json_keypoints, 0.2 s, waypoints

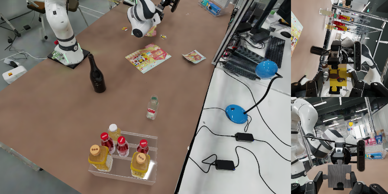R 439 1 285, -2 100 0, 97 2 -26, 58. L 445 18 291, 0 -100 0, 26 0 96, 58. Camera 851 -1140 873, -20 53 -82, 90 44 6
{"right": {"points": [441.8, -118.9, 285.8, 402.1, 0.4, 295.4, 476.9, 1.8, 275.2]}, "left": {"points": [444.6, 138.1, 291.6, 455.4, 18.0, 328.5, 434.9, 18.2, 253.7]}}

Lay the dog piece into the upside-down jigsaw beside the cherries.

{"right": {"points": [441.8, -118.9, 285.7, 394.3, 0.3, 297.4, 484.6, 1.9, 273.0]}, "left": {"points": [444.4, 138.1, 291.5, 450.2, 18.1, 309.3, 440.1, 18.2, 272.7]}}
